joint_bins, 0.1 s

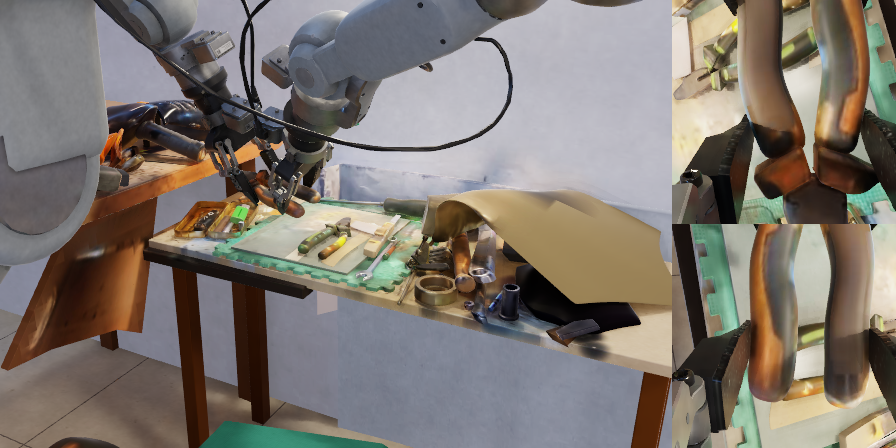R joints -2 40 -68 107 34 -33 -1, 459 -34 108, 45 42 -79, 89 -22 39, 56. L joints -37 -65 111 -98 -49 15 6, 475 26 107, 27 -35 -90, -90 24 -37, 48. Camera -412 -573 474, 82 44 -37, 48 -88 0

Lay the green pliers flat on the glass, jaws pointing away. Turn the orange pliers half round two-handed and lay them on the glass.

117 129 134 131 138 126 146 39 126 124 129 133 137 122 139 95
